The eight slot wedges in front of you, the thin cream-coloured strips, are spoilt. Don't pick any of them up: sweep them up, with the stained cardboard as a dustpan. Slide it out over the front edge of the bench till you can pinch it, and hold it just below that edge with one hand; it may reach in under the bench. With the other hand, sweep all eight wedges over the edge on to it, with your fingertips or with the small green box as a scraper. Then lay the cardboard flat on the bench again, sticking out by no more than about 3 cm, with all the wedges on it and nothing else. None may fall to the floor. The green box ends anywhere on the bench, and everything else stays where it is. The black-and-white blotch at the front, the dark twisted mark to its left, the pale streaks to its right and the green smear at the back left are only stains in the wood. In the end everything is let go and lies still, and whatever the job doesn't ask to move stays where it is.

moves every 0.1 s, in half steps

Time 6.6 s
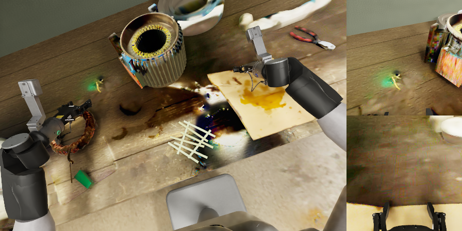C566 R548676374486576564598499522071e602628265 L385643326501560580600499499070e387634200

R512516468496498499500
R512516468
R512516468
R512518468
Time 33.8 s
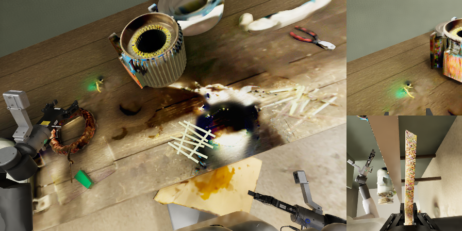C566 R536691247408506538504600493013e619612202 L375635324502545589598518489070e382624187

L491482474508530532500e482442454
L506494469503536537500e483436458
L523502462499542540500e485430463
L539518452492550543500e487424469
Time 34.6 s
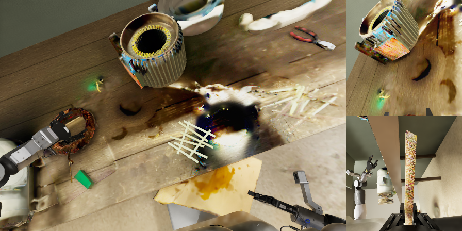C566 R536691247408506538504600493013e619612202 L390642304534564568539556427070e377596177

L539588389461570546500e497422518
L519578386459566543500e500420522
L499566386460562541500e503428527
L487560386460558537500e505442529
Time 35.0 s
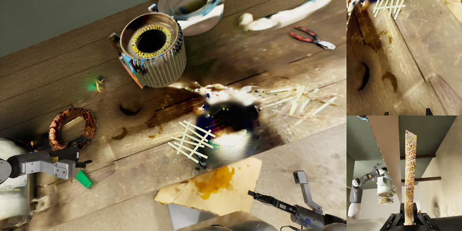C566 R536691247408506538504600493013e619612202 L394657281535589529484536408070e377582181

L475548394463554534500e505450529
L469536407465550532500e504458531
L466524422469542527500e504466531
L469514439474534520500e505474527
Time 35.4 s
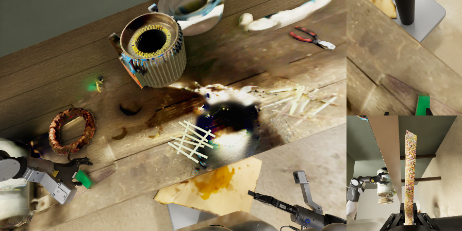C566 R536691247408506538504600493013e619612202 L388664263519598497449508414070e378575187

L473510458481524515500e505482519
L484506477490514510500e502490511
L494502491497506504500e501494504
hold
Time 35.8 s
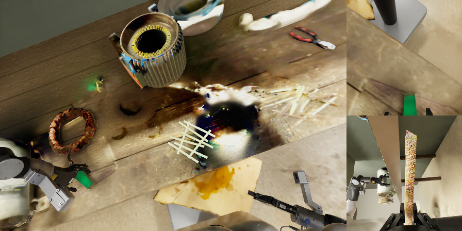C566 R536691247408506538504600493013e619612202 L386665258514599490441500419070e378572189

hold
hold
hold
L492514500
L486528501500502500500
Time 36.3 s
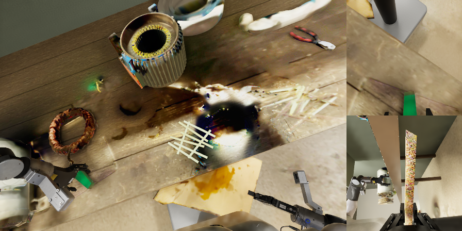C566 R536691247408506538504600493013e619612202 L385667259513599490441500419070e378572190

L486540497e500496522
L490544498e500498524
L493540493
L499536496
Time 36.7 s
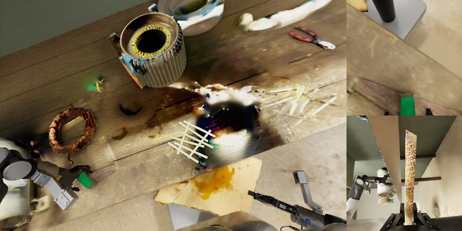C566 R536691247408506538504600493013e619612202 L383674258513599490440500420070e378573193

L500522498498500500460
L500510498498500502460
L500500500500500500460
L500500500500502500460
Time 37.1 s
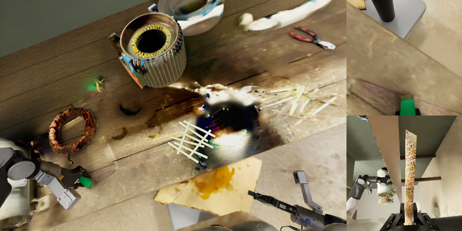C566 R536691247408506538504600493013e619612202 L383676258513599489440499420029e378573194

L500500500500500500471
L500500500500500500471
L500500500500500500471
L509490504
L517480505
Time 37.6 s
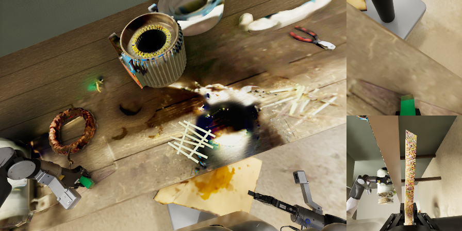C566 R536691247408506538504600493013e619612202 L384675258513599489440499420029e378572194

L525468509
L530462512
L526466511
L521472508e503492496
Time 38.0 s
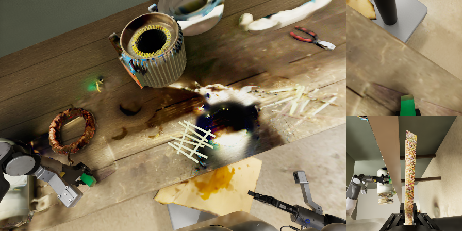C566 R536691247408506538504600493013e619612202 L389669260513599489440499420029e379570194

L511484504
L506494503
hold
hold
L498500500e499502496
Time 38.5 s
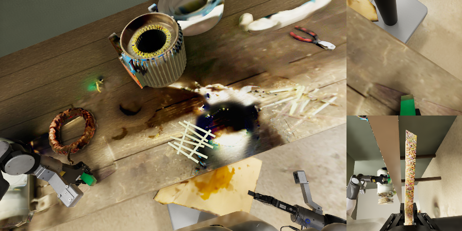C566 R536691247408506538504600493013e619612202 L390668260513599489440499420029e379570193

L492498500504494499490e499506486
L486494501508488500490e498512469
L482494501513482498490e496520457
L487496506515478495490e495530448
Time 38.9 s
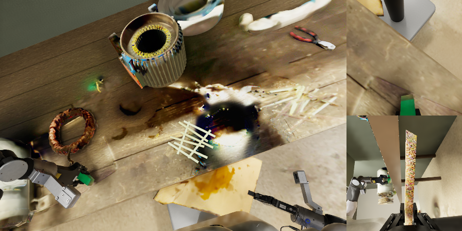C566 R536691247408506538504600493013e619612202 L387667261515599496448505415029e379573187

L492498511518478491490e495542448
L503500519518478489490e495552450
L516502532521480488490e496564457
L533502543523482484490e496572469
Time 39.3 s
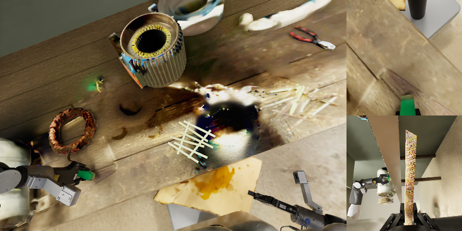C566 R536691247408506538504600493013e619612202 L388667265521597512463519409029e378584179

L549498556524488482490e495578481
L562492569522494482490e496580501
L575488577521498484490e495576517
L583480581521502486490e496566530
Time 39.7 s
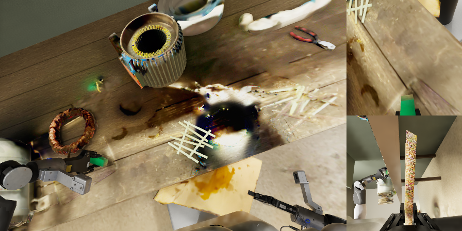C566 R536691247408506538504600493013e619612202 L400666278532591527471536412029e377598179

L585474577519506487490e497556538
L584472571518508489490e498546544
L578468561516510493490e500536545
L566472549511510496490e500526543
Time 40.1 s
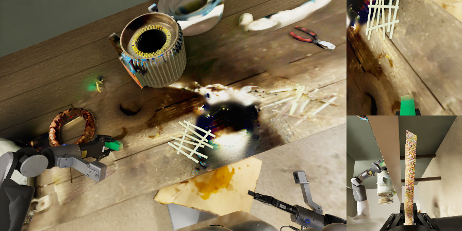C566 R536691247408506538504600493013e619612202 L416661291539585535469548418029e376607186

L550476538509508498490e500516535
L530484522506506499490e500508520
L513494508e500502508
hold
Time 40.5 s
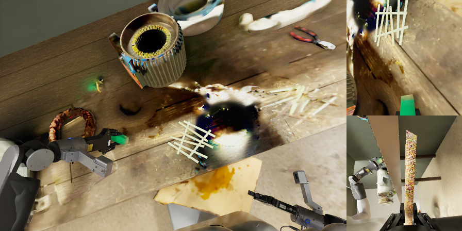C566 R536691247408506538504600493013e619612202 L421658295541584536467551420029e376609191

hold
hold
hold
L507502505498498498490e501502504
L525502519496494489490e502512521
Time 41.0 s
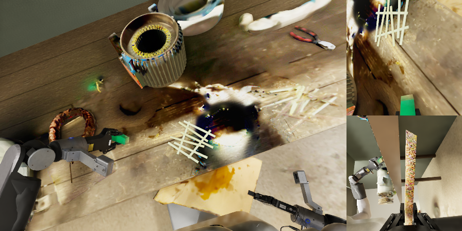C566 R536691247408506538504600493013e619612202 L422659296542583536469550419029e377609193

L550502538492490476490e504522542
L577506555487486469490e509530563
L599508567482482466490e514530586
L621508572476484465490e523526606
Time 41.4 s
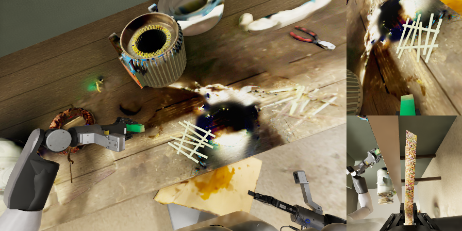C566 R536691247408506538504600493013e619612202 L439660307555576533490546412029e379614206

L635512570469486472490e534514622
L643516563463488481490e546496637
L643520553461488493490e557476639
L628526542460488507490e568456637
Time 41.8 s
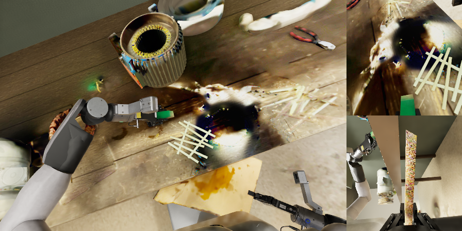C566 R536691247408506538504600493013e619612202 L467665318561577518505520402029e389613232

L608530530462488519490e580438629
L579530525467488533490e586426614
L549528521474486540490e592418597
L524518523482484543490e590418576
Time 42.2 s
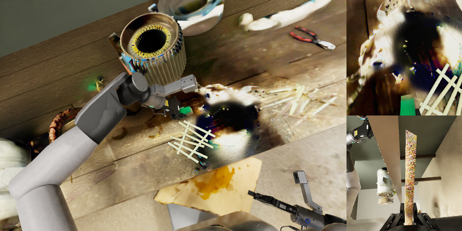C566 R536691247408506538504600493013e619612202 L481671322542591504514498401029e405599253

L498510524488484544490e583424556
L488500522495484540490e572434538
L484494519498486530490e554450524
L487494514501492518490e532470512
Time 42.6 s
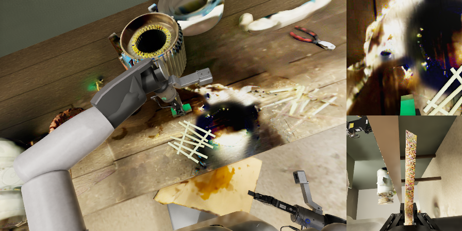C566 R536691247408506538504600493013e619612202 L479671325518598503525499403029e418588260

L492496509501496506490e513488505
hold
hold
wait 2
L500510498
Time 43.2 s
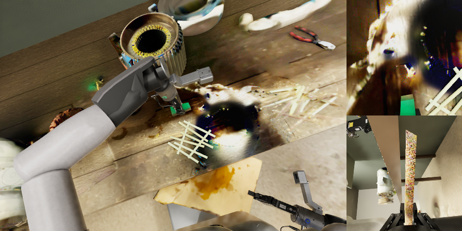C566 R536691247408506538504600493013e619612202 L479671326517599504526500403029e419587261

L499520494500496500490
L502526488
L505524485
L507518485
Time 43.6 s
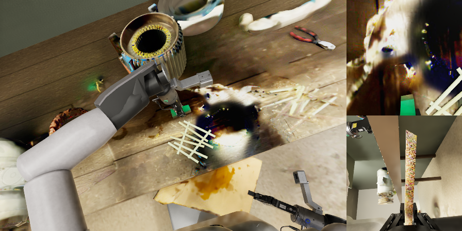C566 R536691247408506538504600493013e619612202 L479675325516599504527500404029e418589261

L507514485
L510508481498498500490
L510504478
L511504474
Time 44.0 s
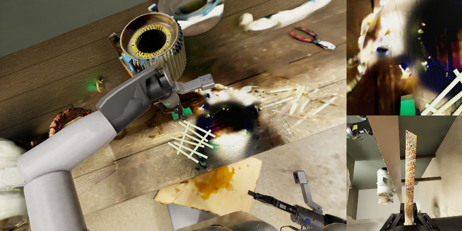C566 R536691247408506538504600493013e619612202 L480676322516599505528500404029e417590260

L511504474e494490497
L511504474e496488497
L507504475500500502490
L507504473
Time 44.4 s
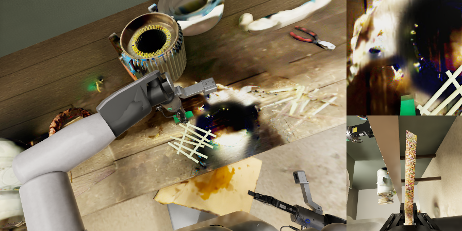C566 R536691247408506538504600493013e619612202 L481676318516599505529500404029e416589259

L511504472498498500490
L511504472
L511504472e498486498
L511504474e500480498
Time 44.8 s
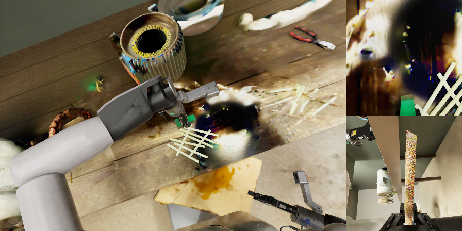C566 R536691247408506538504600493013e619612202 L483676314517598505531500405029e414589259

L507504475498500502490
L509504475
L511504474
L511504474e498484498
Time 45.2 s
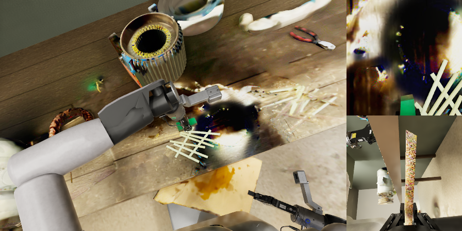C566 R536691247408506538504600493013e619612202 L485676310516599505531500405029e414588258

L511504472498498498490e502478498
L507504473
L507504473
L507504471
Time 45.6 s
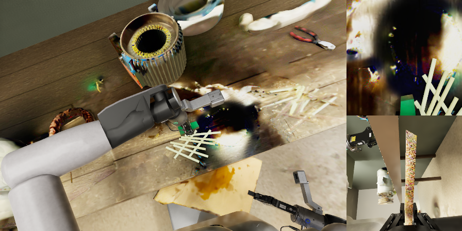C566 R536691247408506538504600493013e619612202 L486676306516599506532500405029e414585258

L509504471e506478499
L511504472498498500490e512468500
L505504474
L507504473
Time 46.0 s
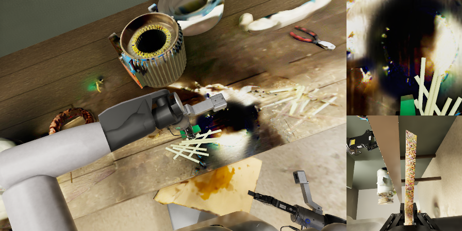C566 R536691247408506538504600493013e619612202 L488676302516598506533501406029e414581258

L509504471
L511504472e512472500
L511504472496498499490e518462499
L505504474
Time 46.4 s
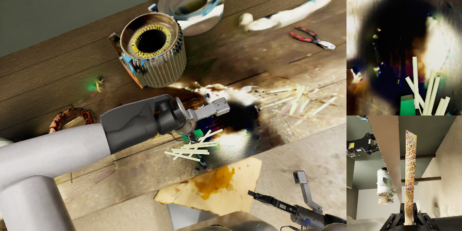C566 R536691247408506538504600493013e619612202 L490676298517598506535499406029e416577258

L505504474
L504504478
L506504479e514474499
L506504479e518468499
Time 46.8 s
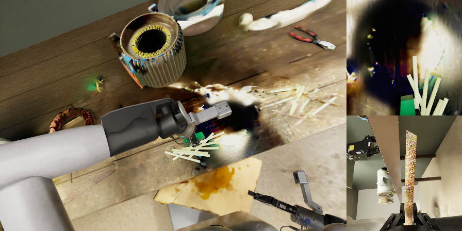C566 R536691247408506538504600493013e619612202 L491676295517598505535499406029e417575257

L504504480
L504504480
L506504479498500500490
L506504477e510486500
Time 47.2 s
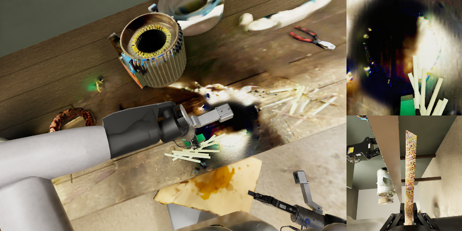C566 R536691247408506538504600493013e619612202 L492676293517598506535500406029e418573257

L505504483e510486500
L500504490
L500504492
L500504492
L500504492
L500504492
L499504494
L499504494
L501504494
L501504494
L499504494
L499504494
L501504494
L501504494
L499504494
L499504494
L505504487
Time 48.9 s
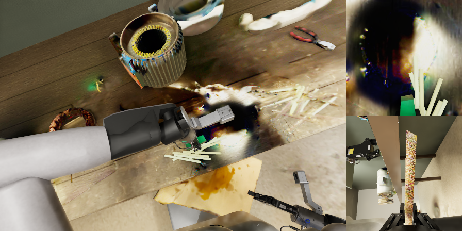C566 R536691247408506538504600493013e619612202 L492676292517598506535500406029e419571257

L508502479498498502490
L511504474
L514504470
L514504470
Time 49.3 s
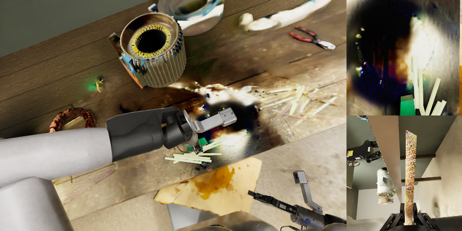C566 R536691247408506538504600493013e619612202 L493676289516599506537500407029e420571257

L516504468
L516502470e510490500
L514502470498500500490e510490500
L508502477
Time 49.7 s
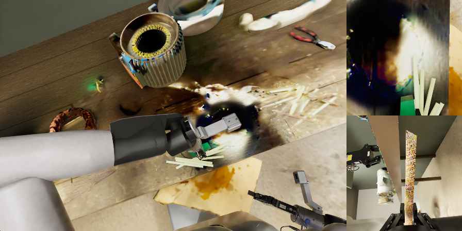C566 R536691247408506538504600493013e619612202 L496677285516599506537500407029e421569258

L510502478
L513502474
L515502472
L513502472
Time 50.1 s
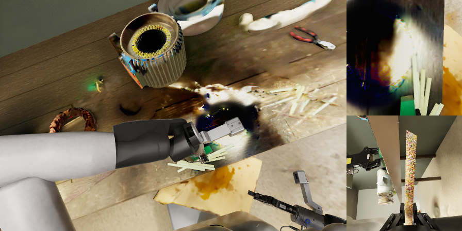C566 R536691247408506538504600493013e619612202 L497677281515599506537500407029e422569258

L513502472498500498490
L513502472
L513502472
L513500472
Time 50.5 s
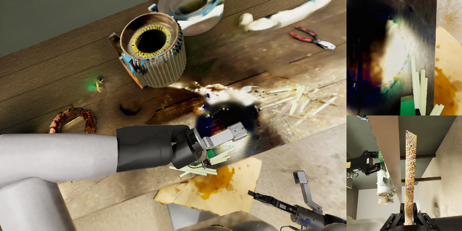C566 R536691247408506538504600493013e619612202 L499677277516598506538500407029e423569258

L513500472e501514506
L513500476e501516506
L514500478
L514500478498502500490
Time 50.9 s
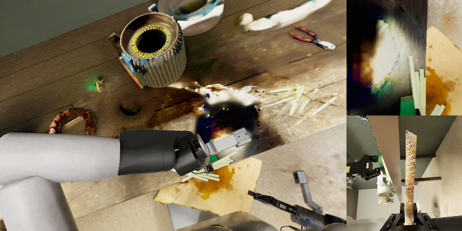C566 R536691247408506538504600493013e619612202 L501677273516599506538500407029e424570259

L515500476
L511500484
L509500485e495518505
L509500483500502500490e493520505
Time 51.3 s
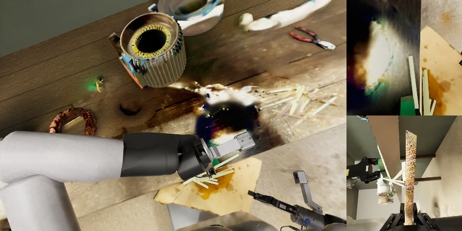C566 R536691247408506538504600493013e619612202 L503677271515599506537500407029e425571259

L512500482
L510500481
L509500483498502498490
L511500484
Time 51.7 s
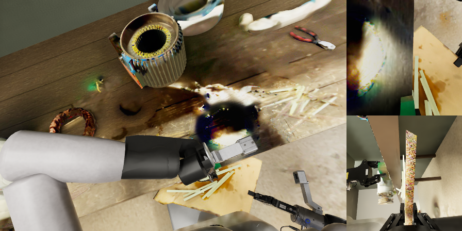C566 R536691247408506538504600493013e619612202 L504677268516599505536499407029e425573260

L508500491
L505500495e495512503
L505498497e495512503
L505498497
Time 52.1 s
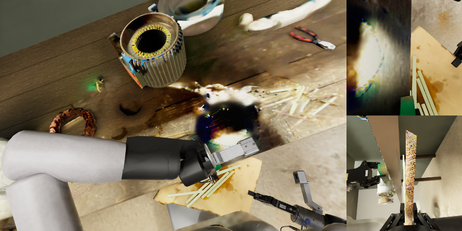C566 R536691247408506538504600493013e619612202 L504677267516599505536499407029e425574260

hold
hold
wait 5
L497496507
L493492513
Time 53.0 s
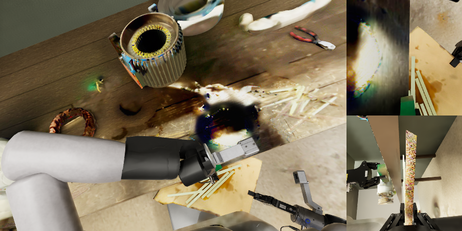C566 R536691247408506538504600493013e619612202 L504677267516599504535498407029e424574260

L492490519
L494490521
L491496529
L487500534
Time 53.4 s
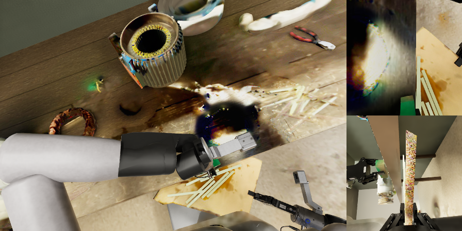C566 R536691247408506538504600493013e619612202 L503675271516599504535498406029e422574259

L485504536
L483506536
L484506534
L484506532e501488496
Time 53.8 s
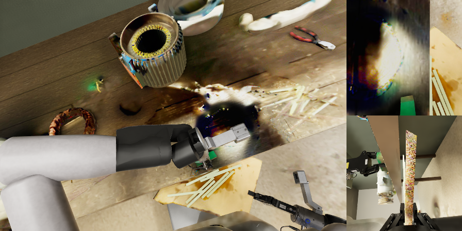C566 R536691247408506538504600493013e619612202 L500676277517598504535498406029e420575259

L490504519502500500522e505484497
L493500513504500503522
L497500504502500502520
L497500504500500502505
